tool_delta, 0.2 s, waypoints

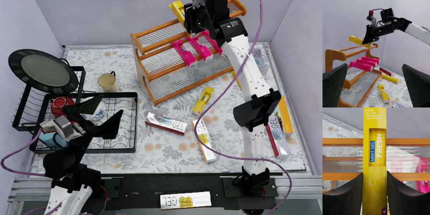R 94 596 723, -42 39 82, 89 -1 46, 34. L -166 579 351, 50 -58 64, 72 -13 -68, 91. Camera 941, -2 86 50, 100 2 0

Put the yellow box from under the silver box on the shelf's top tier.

R488497512501496502493 L500500500
